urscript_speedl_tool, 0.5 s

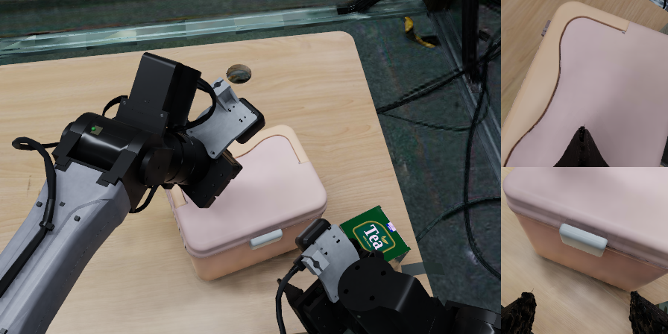R 68 639 212, -53 60 60, 73 -5 68, 65. L -32 597 338, 45 81 37, 66 -2 -75, 0. Camera 802, 0 87 49, 100 0 0

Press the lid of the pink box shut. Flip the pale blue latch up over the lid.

speedl(in_tool([-0.037, -0.020, 0.068, -0.07, 0.21, 0.02]), a=5) # right
rq_move(124) # right
speedl(in_tool([-0.035, 0.005, 0.057, 0.01, 0.01, 0.00]), a=5) # left
rq_move(255) # left
